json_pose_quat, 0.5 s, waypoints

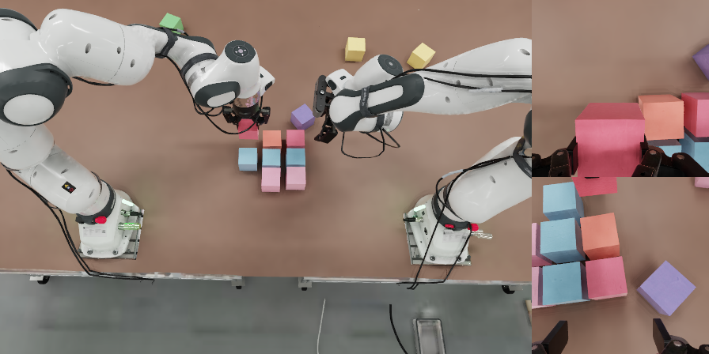R 254 -146 122, 2 37 -93, 99 -11 -3, 85. L 248 77 134, 0 0 -100, -1 -100 0, 55. Camera -311 4 1156, 35 1 -94, 2 -100 -1
{"right": {"position": [0.254, -0.146, 0.122], "rotation": [0.136, -0.733, -0.654, -0.132], "gripper": 0.085}, "left": {"position": [0.248, 0.077, 0.134], "rotation": [0.001, 1.000, -0.005, -0.001], "gripper": 0.055}}

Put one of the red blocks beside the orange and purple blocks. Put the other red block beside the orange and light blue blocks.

{"right": {"position": [0.245, -0.158, 0.131], "rotation": [0.147, -0.691, -0.693, -0.146], "gripper": 0.086}, "left": {"position": [0.246, 0.082, 0.120], "rotation": [0.002, 1.000, 0.005, -0.002], "gripper": 0.040}}
